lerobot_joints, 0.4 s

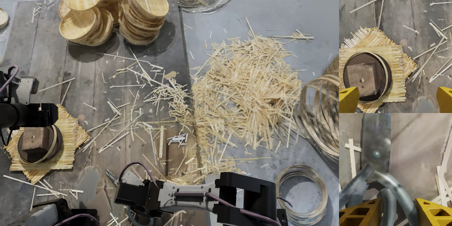R joints 81 108 60 -24 9 27, 83 71 92, 20 30 -93, 80 -60 -2, 32. L joints 11 70 77 -69 6 11, 278 351 334, 48 0 -88, -1 -100 0, 76. Camera -29 -39 984, 43 1 -90, 1 -100 -1
{"right_j1.pos": 81.1, "right_j2.pos": 107.6, "right_j3.pos": 60.4, "right_j4.pos": -23.7, "right_j5.pos": 9.1, "right_j6.pos": 26.6, "right_grip.pos": 34, "left_j1.pos": 11.5, "left_j2.pos": 70.3, "left_j3.pos": 77.3, "left_j4.pos": -68.9, "left_j5.pos": 6.0, "left_j6.pos": 10.9, "left_grip.pos": 81}

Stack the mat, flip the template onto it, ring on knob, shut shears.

{"right_j1.pos": 81.1, "right_j2.pos": 107.6, "right_j3.pos": 60.4, "right_j4.pos": -23.7, "right_j5.pos": 9.8, "right_j6.pos": 26.5, "right_grip.pos": 13, "left_j1.pos": 11.6, "left_j2.pos": 70.3, "left_j3.pos": 77.5, "left_j4.pos": -69.1, "left_j5.pos": 5.9, "left_j6.pos": 10.9, "left_grip.pos": 81}
